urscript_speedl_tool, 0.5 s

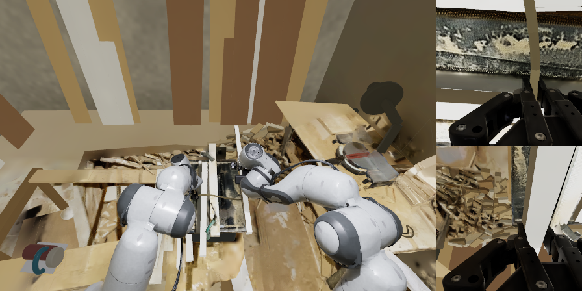R 149 904 731, -1 88 47, -100 0 -3, 24. L -91 1109 687, 22 98 2, -12 1 99, 10. Camera 1136, 2 71 70, 100 -3 0

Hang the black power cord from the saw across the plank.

speedl(in_tool([0.000, 0.000, 0.000, 0.00, 0.00, 0.00]), a=5) # right
rq_move(255) # right
speedl(in_tool([-0.004, 0.001, -0.061, -0.02, 0.00, 0.00]), a=5) # left
rq_move(255) # left
